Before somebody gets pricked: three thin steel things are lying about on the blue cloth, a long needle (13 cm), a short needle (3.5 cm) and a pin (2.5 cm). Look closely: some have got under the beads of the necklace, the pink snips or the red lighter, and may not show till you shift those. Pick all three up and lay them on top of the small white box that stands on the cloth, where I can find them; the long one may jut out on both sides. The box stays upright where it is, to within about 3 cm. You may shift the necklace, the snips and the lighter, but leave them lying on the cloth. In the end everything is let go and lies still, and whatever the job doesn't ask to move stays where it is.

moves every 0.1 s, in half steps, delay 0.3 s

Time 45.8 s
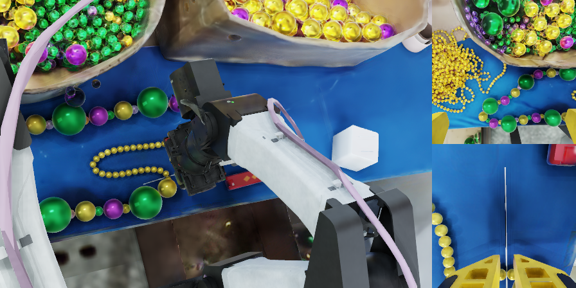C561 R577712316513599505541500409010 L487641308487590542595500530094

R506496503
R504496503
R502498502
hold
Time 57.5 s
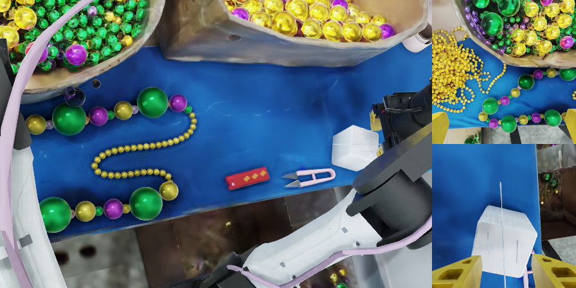C561 R660693335515599500514498401049 L487641308487590542595500530094

R492444487502500498521
R493456491
R495464495
R496464497505498495500
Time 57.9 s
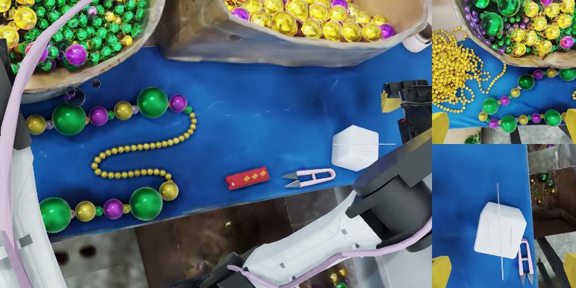C561 R660685334514599499514497401094 L487641308487590542595500530094

R500464500505500495500
R500464500505500493500
R500466500505500495500
R500478500
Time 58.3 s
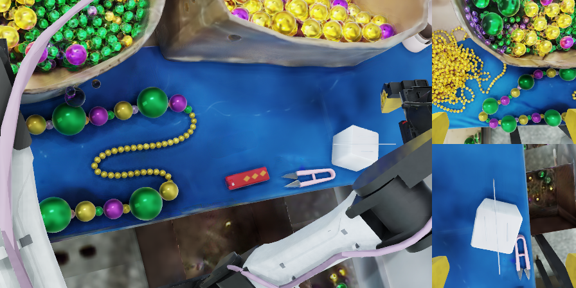C561 R659685333513599499514497401094 L487641308487590542595500530094

R500492500
hold
R500506500
R500506500
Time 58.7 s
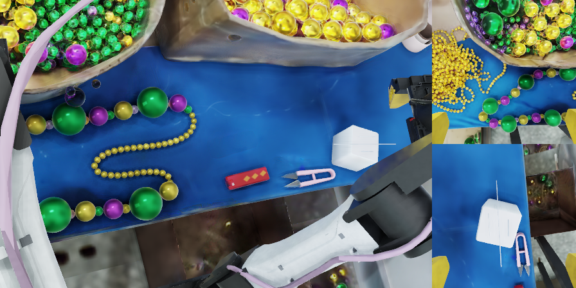C561 R659680333516599501514499401094 L487641308487590542595500530094

R500506500
R500506500
R500506500
R500506500
R500506500
R500506500
R500506500
R502504500
R502504500
R502504500
R500504500
R500504500
R500504500
R500504500
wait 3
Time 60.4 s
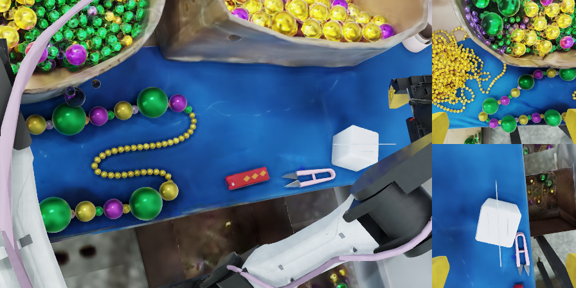C561 R659681333516599501514499401094 L487641308487590542595500530094

done
